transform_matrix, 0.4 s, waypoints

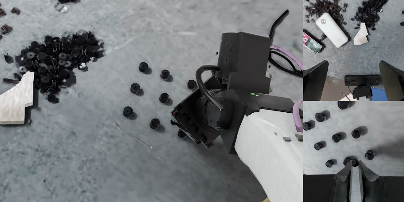R 313 -90 48, 46 9 -88, -42 -85 -31, 11. L 282 221 304, 47 -1 -88, -3 -100 0, 87. Camera -1 19 677, 46 -7 -89, 25 -94 21
right matrix: 0.780 -0.425 0.460 0.313 -0.519 -0.850 0.095 -0.090 0.351 -0.312 -0.883 0.048; gripper: 0.011
left matrix: 0.884 -0.026 0.466 0.282 -0.021 -1.000 -0.014 0.221 0.467 0.003 -0.884 0.304; gripper: 0.087

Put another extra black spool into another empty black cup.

right matrix: 0.701 -0.549 0.455 0.309 -0.645 -0.761 0.076 -0.103 0.304 -0.347 -0.887 0.044; gripper: 0.004
left matrix: 0.884 -0.026 0.467 0.282 -0.021 -1.000 -0.015 0.221 0.467 0.003 -0.884 0.304
